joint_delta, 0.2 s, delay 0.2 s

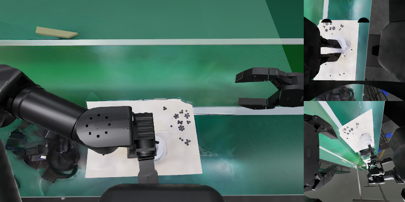R joints 23 -81 -26 -98 -13 -65 51, 370 -246 303, 23 83 -50, 27 44 86, 108. L joints -98 32 -100 -144 1 27 -84, 204 31 146, 0 0 -100, -9 100 0, 20. Camera 153 2 762, 37 0 -93, 0 -100 0

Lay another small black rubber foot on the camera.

R500500500500500500500499 L476616514540515378480534
